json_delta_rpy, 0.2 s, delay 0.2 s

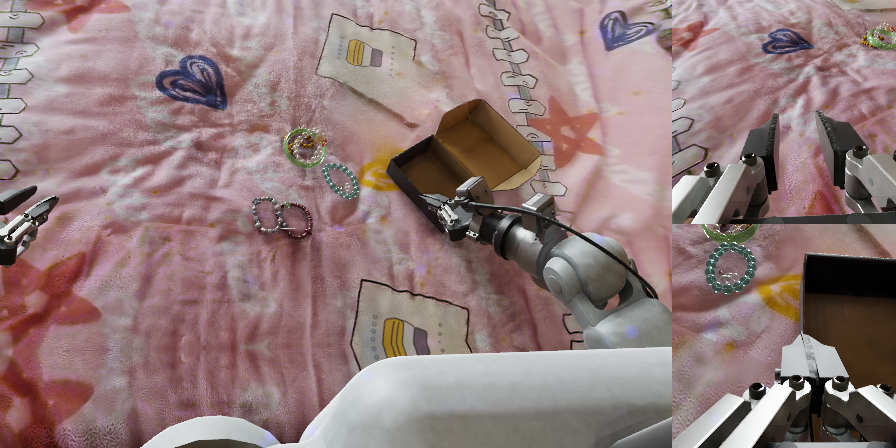R 471 -132 68, 67 44 -59, 58 -81 5, 2. L 393 419 190, 76 -41 -50, -47 -88 0, 24. Camera 14 207 873, 44 -20 -87, -8 -98 18

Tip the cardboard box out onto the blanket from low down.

{"right": {"position": {"x": -0.3, "y": -0.1, "z": -0.9}, "rotation": {"roll": 0.1, "pitch": 0.3, "yaw": -0.1}, "grip": 0.18}}
